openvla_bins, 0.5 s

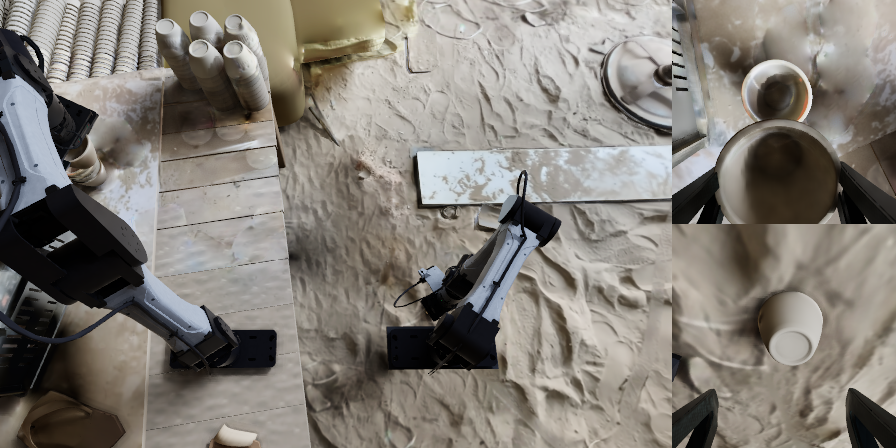R 311 238 1173, 4 39 92, 86 -48 17, 80. L -472 -138 706, -32 17 93, 33 -90 28, 68. Camera 1294, 0 -30 -95

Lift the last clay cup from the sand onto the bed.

128 139 160 128 131 128 205 100 126 151 128 129 128 171
